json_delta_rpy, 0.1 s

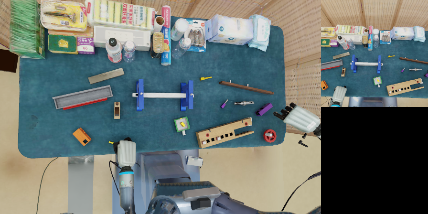R 346 -429 239, 4 7 -100, 35 93 8, 29, tips -18 96 116, -36 120 140, -40 78 98, -55 78 85, -68 79 71. L 203 251 47, 8 25 -96, 95 -30 0, 28, tips -6 97 118, 12 119 146, 17 79 86, 33 80 75, 51 81 70. Camera 352 246 948, 4 -20 -98, -1 -98 20

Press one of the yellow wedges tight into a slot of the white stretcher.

{"right": {"grip": 0.34}, "left": {"position": {"x": 0.1, "y": 0.0, "z": -0.9}, "rotation": {"roll": -0.2, "pitch": 0.0, "yaw": 0.1}, "grip": 0.35}}
